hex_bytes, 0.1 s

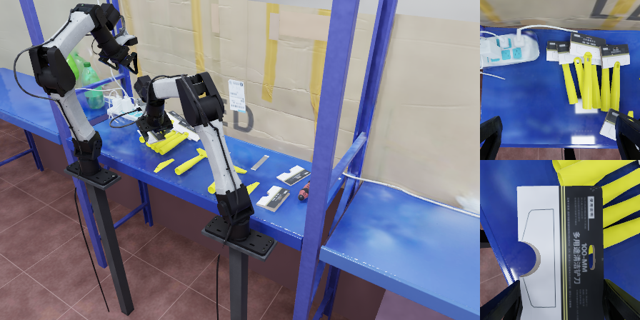R -312 640 1171, -22 89 40, 83 -5 56, 67. L -429 447 1341, 26 88 40, 85 -1 -52, 98. Camera 749, 0 54 84, 100 0 0

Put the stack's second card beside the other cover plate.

7D97BB9038447F7759BD7800800800800800800001
